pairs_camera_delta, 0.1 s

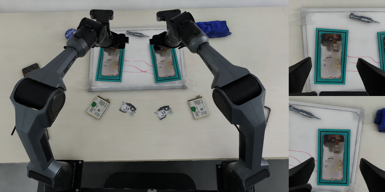R 97 -199 850, -3 2 100, 99 -13 3, 86. L -135 -200 849, 3 1 100, 100 4 -3, 85. Camera 847, -1 -33 -94

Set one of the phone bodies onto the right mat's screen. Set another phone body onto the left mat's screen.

R: position x=-2 y=+0 z=-2 rotation rx=+0.4 ry=-0.3 rz=+0.2 grip=+1 | L: position x=+1 y=+0 z=+1 rotation rx=+0.1 ry=+0.2 rz=-0.4 grip=+1
